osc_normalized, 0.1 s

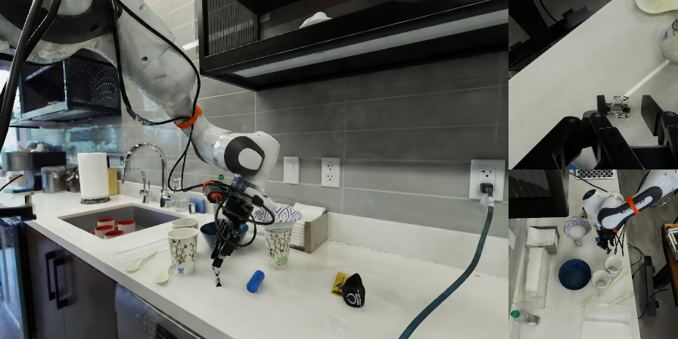R 505 61 68, -36 23 -90, 53 85 1, 40. Camera 113 -433 359, 74 67 -9, 67 -74 -1

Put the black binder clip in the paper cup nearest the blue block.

[0.000, 0.000, 0.000, 0.000, 0.000, 0.000, 0.10]
